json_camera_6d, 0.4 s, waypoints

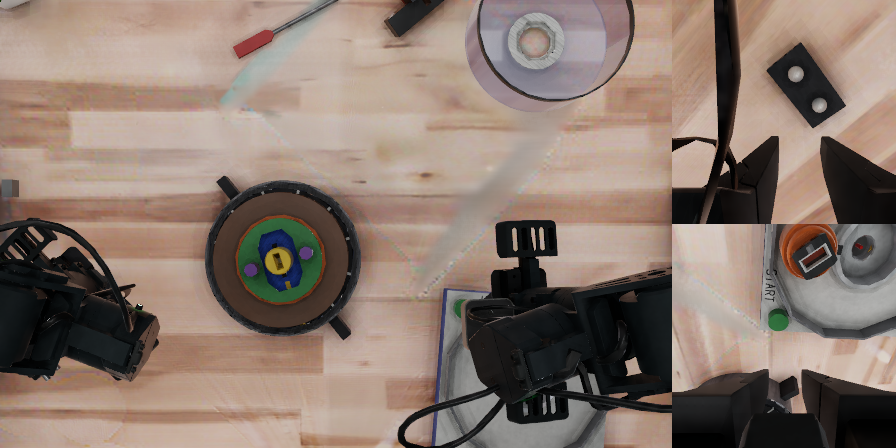R 156 94 726, -32 10 94, 4 100 -9, 21. L -258 74 800, 1 1 100, -70 -72 1, 21. Camera 856, 0 0 -100
{"right": {"position": [0.156, 0.094, 0.726], "rotation": [0.946, -0.011, 0.324, 0.042, 0.995, -0.089], "gripper": 0.021}, "left": {"position": [-0.258, 0.074, 0.800], "rotation": [-0.719, 0.695, 0.001, -0.695, -0.719, 0.011], "gripper": 0.021}}

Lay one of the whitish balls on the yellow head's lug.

{"right": {"position": [0.156, 0.094, 0.726], "rotation": [0.946, -0.012, 0.324, 0.043, 0.995, -0.088], "gripper": 0.020}, "left": {"position": [-0.277, 0.071, 0.815], "rotation": [-0.704, 0.710, -0.005, -0.710, -0.704, -0.003], "gripper": 0.022}}
